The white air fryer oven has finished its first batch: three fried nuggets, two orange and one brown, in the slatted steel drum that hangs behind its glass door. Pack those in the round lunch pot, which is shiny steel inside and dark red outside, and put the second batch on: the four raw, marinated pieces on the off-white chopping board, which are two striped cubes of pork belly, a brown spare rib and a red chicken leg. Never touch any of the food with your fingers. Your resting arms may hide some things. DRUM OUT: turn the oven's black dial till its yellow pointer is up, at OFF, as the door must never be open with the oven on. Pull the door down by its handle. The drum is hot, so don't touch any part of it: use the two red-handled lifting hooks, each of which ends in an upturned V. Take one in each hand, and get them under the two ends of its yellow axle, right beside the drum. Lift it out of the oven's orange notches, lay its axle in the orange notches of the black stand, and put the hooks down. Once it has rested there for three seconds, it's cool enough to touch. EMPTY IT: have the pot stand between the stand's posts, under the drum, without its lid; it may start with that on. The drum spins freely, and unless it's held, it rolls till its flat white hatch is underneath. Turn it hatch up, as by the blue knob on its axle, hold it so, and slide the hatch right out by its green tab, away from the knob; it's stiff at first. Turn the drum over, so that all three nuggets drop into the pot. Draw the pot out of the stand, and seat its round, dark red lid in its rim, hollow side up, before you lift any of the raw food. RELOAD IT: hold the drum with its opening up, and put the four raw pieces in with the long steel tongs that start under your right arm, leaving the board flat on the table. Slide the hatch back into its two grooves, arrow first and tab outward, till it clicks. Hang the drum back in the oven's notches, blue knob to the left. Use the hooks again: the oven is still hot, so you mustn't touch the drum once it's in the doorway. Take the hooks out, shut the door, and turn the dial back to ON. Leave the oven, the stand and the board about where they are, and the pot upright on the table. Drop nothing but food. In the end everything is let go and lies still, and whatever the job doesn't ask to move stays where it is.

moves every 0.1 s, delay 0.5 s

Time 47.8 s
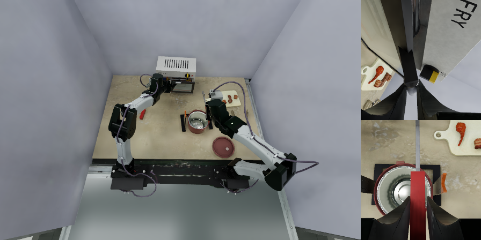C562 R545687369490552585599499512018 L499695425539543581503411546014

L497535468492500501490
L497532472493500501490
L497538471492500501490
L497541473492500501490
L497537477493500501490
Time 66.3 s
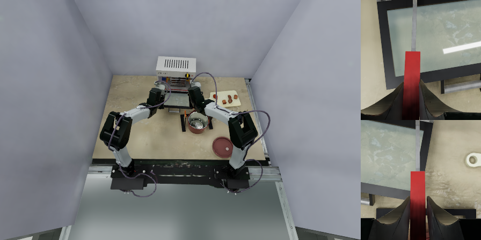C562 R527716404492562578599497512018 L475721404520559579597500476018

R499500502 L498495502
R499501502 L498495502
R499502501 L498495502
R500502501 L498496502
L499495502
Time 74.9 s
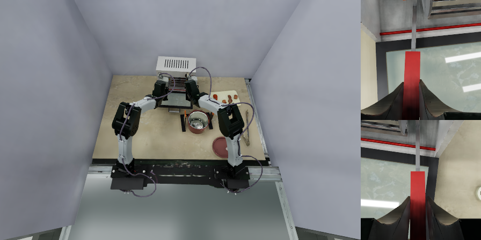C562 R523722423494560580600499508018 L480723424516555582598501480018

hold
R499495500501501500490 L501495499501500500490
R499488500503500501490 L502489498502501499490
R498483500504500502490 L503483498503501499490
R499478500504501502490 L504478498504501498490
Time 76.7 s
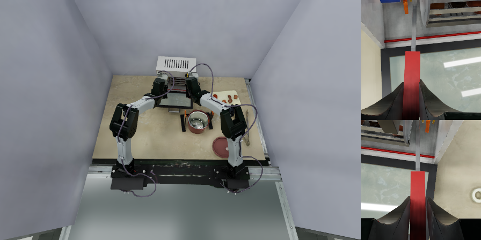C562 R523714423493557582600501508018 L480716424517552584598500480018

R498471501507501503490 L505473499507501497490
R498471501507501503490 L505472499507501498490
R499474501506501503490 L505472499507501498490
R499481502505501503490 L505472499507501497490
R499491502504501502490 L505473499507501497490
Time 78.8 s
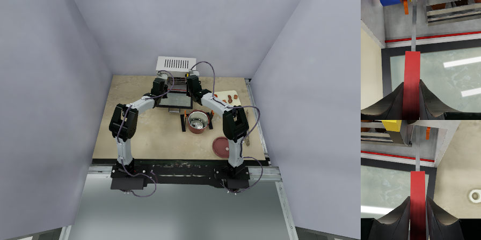C562 R523708422492554584600502509018 L480715423517552584598500480018

L505480499505501498490
L505480499505501498490
L504482499505501498490
R499498501 L504486500504501499490
R498498501 L503494501
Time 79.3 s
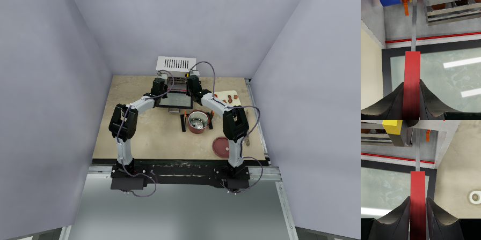C562 R522708423492553584600502508018 L480715423517551584598500480018

R497499500 L503500502
R498500500 L503501502
R498500500 L503501502
R498500500 L503501502
R498500500 L503501502
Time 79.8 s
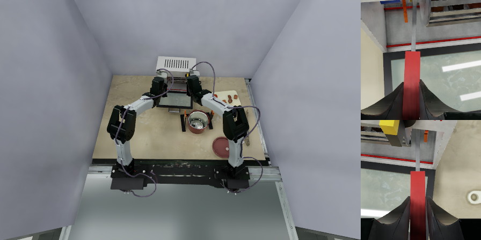C562 R523707423493552585600502507018 L480710423518548586598499480018

R498502491498498500490 L502503493500501500490
R498504482497497500490 L502504485499502500490
R499503470496496499490 L499504473498503501490
R499501464497495499490 L497498465499503500490
R498499461497494499490 L496492462500503500490
R499498461497495499490 L496493462500503500490
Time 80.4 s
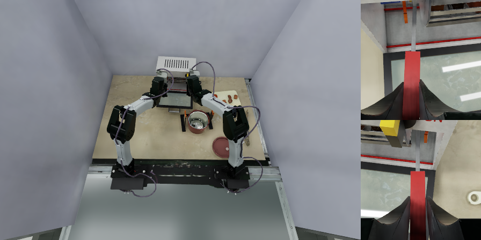C562 R523707423493552585600502507018 L480710423518548586598499480018

R500499462497496499490 L498493465499502500490
R501501462496497499490 L500494465498501501490
R502500461493500498490 L507492464495499501490
R503497461491503497490 L513490461491497502490
R503501470491504497490 L511495470491497502490
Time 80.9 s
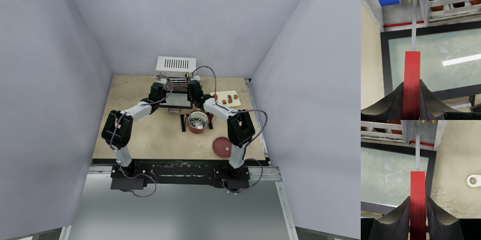C562 R524707411490555583599501512018 L479711410520551584597500477018

R509503469490504496490 L515494470490497502490
R514502469490505496490 L520488471491497501490
R514503472491504496490 L519484477493497500490
R520499470493503496490 L521476476496496499490
R523498469494500496490 L521473475497496498490
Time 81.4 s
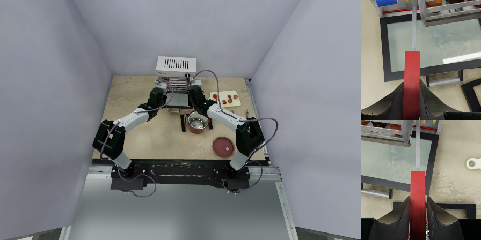C562 R523701398488555583599502513018 L480706397519552584597502477018

R519504472493499496490 L517478478497496499490
R522503470494498495490 L518478476498496499490
R522503470494498496490 L519478475498495500490
R520509474493497495490 L515482479498495500490
R522507471494497495490 L517482476499495500490
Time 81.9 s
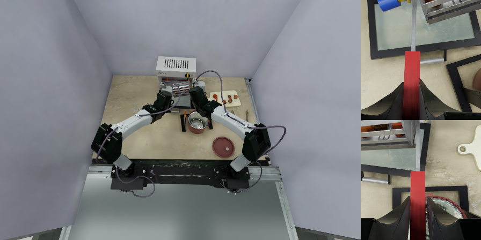C562 R528695389493557582600502508018 L487703386516558580598502478018

R522507471494496495490 L518482474499494500490
R519513475493495495490 L513485478499494501490
R522512473493495494490 L515485475499494501490
R522513472493494494490 L517488475499493501490
R517517475492494494490 L512492479499493502490
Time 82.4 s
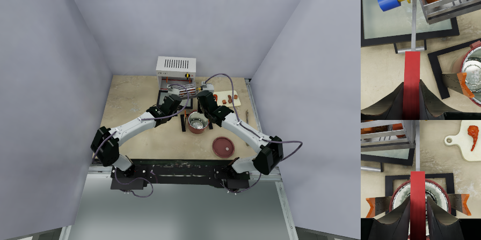C562 R536688379493556583600503507018 L496696377516558579598501479018

R520517471492493494490 L515495477499493503490
R520517470492493494490 L516500476499492504490
R516520474492493494490 L512504481499491506490
R517520471491492494490 L513506477499491506490
R514521471491491494490 L510507475499490506490
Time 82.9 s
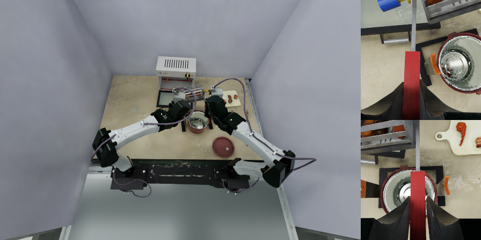C562 R545684370492553585600503508018 L505690366517557580598498480018

R509522476491491494490 L505507481500491507490
R506524476490491493490 L502509481500491508490
R501524479490490494490 L498510484501490508490
R499525480490490494490 L496510485501490509490
R497524484490491494490 L494509491502491509490
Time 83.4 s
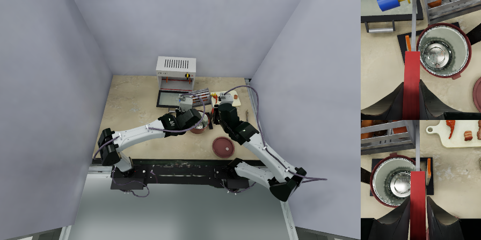C562 R554682360490550586599503510018 L514687355517557580598495483018

R496522486490492494490 L493508493502492509490
R494521488491492494490 L491507496503492509490
R495522488491492495490 L492507496503492510490
R496522488491493495490 L492507496504493510490
R496521489491493495490 L492507497504493510490
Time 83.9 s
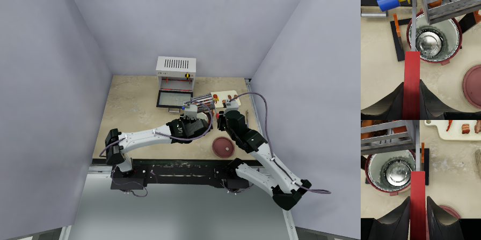C562 R558683352487550585599502514018 L519687345514558580599494487018

R495520490491493494490 L491506498504494510490
R495521490491493494490 L491506499504494511490
R495520491491493494490 L490505501505494511490
R494519493491494494490 L490505503505495511490
R494519495491494495490 L489504506506495511490
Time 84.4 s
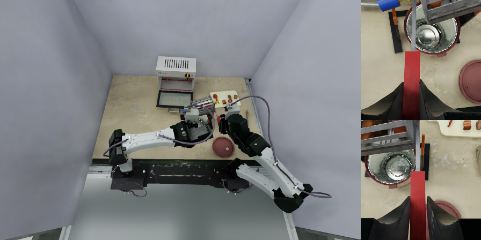C562 R559684349484550585599502517018 L520688340512560579599492491018

R493518497491495495490 L488504508506495511490
R493517497492495495490 L488503509506496512490
R493518497491495495490 L488503509506496512490
R493517497491495495490 L488503509506496512490
R493517497491495495490 L488503509506496512490
